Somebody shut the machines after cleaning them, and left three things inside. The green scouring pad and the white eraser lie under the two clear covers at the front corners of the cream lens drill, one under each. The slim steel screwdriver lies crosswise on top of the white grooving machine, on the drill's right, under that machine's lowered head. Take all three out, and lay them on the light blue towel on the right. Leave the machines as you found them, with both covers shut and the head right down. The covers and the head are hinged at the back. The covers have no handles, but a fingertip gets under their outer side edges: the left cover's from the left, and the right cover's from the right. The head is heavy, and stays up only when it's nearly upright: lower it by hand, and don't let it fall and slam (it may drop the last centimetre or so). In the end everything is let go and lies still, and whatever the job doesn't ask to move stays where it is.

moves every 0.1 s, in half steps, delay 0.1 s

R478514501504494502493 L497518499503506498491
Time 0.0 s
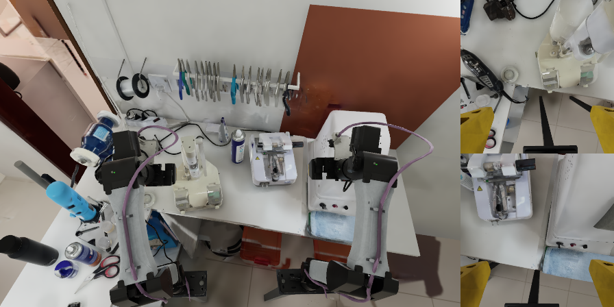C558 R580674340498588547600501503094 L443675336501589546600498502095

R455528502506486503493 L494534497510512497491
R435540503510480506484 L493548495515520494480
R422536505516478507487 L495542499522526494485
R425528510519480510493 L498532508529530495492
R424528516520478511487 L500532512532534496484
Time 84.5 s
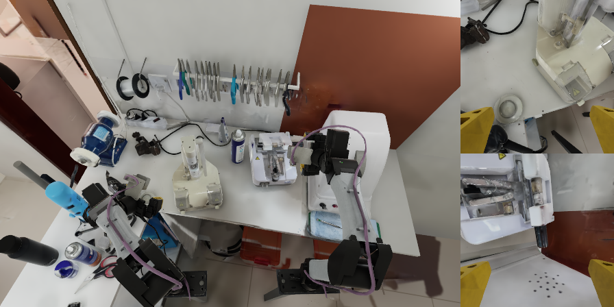C558 R570692371479569570505430571093 L429712337535567566590496457094

hold
hold
hold
hold
hold
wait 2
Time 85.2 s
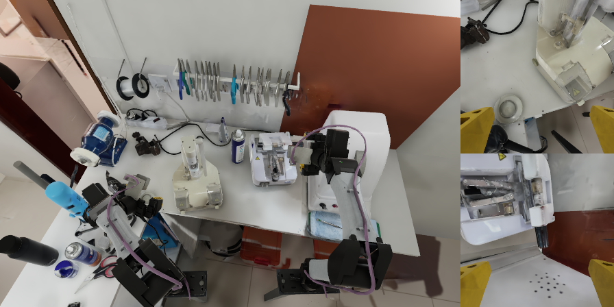C558 R570693371479569569505430571093 L429712337535567566590496457094

hold
hold
hold
hold
hold
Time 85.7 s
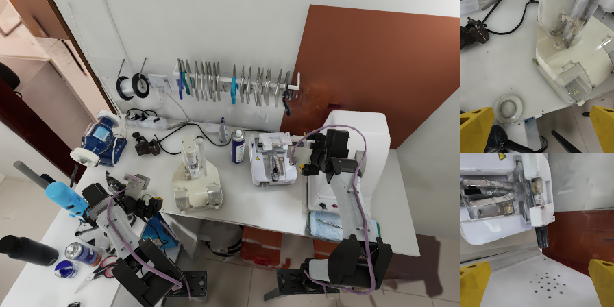C558 R569693371479569569505430571093 L429712337535567566590496457094

hold
hold
hold
hold
hold
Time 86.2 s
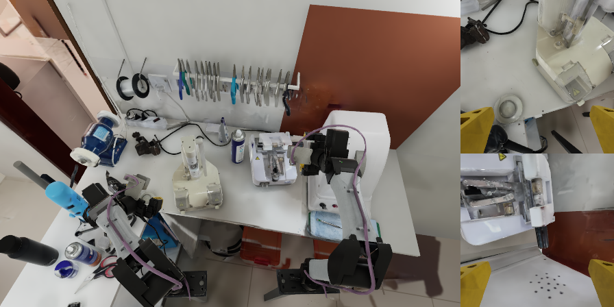C558 R569693371479569569505430571093 L429712337535567566590496457094

done
